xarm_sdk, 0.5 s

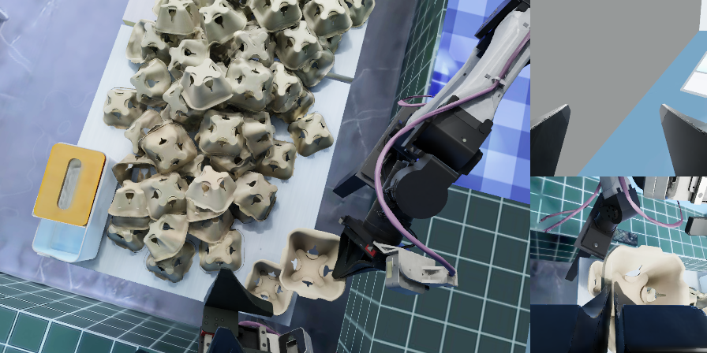R 3 29 298, -14 93 -33, 87 28 41, 2. L 119 143 420, 13 -79 60, 43 -50 -75, 86. Camera 125 58 919, 10 -14 -99, -82 -58 0
right.set_servo_cartesian([2.6, 28.6, 297.7, 129.1, -58.4, 154.0])
right.set_gripper_position(17)
left.set_servo_cartesian([119.4, 143.1, 420.4, -51.3, 16.0, -158.0])
left.set_gripper_position(843)

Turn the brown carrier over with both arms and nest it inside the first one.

right.set_servo_cartesian([23.6, 42.4, 225.5, 134.7, -53.9, 145.5])
right.set_gripper_position(0)
left.set_servo_cartesian([173.1, 149.9, 420.9, -55.3, 4.2, -152.1])
left.set_gripper_position(845)
